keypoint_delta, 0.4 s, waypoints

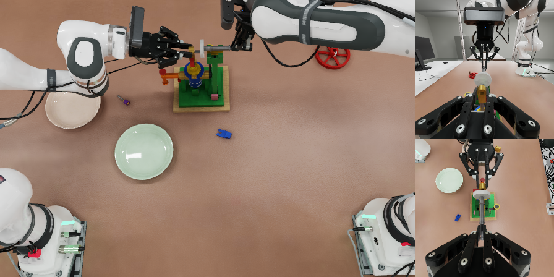R 69 774 553, -28 96 2, 0 -2 100, 12. L -73 796 554, 97 25 1, 1 -1 -100, 25. Camera 1039, -2 94 33, 100 2 0

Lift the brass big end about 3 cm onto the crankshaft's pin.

R498496503497498513496498490 L502500500500501525500500474
